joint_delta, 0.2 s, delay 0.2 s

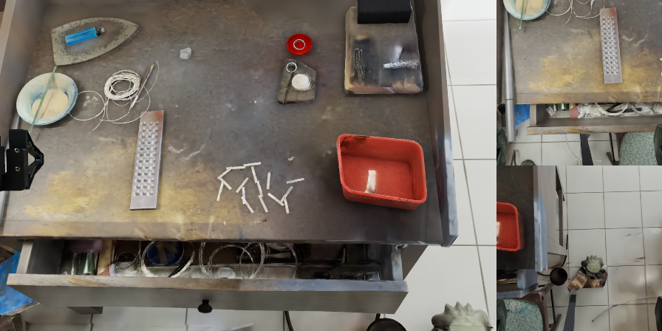R joints -13 77 99 -84 -6 -12, 275 -358 310, 47 -1 -88, -1 -100 1, 98. L joints 12 77 98 -83 7 10, 280 350 309, 48 -1 -88, 0 -100 2, 98. Camera -1 -23 859, 44 10 -89, 4 -100 -9

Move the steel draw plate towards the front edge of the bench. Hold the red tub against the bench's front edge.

R514485451534485463452 L466471398582481466476
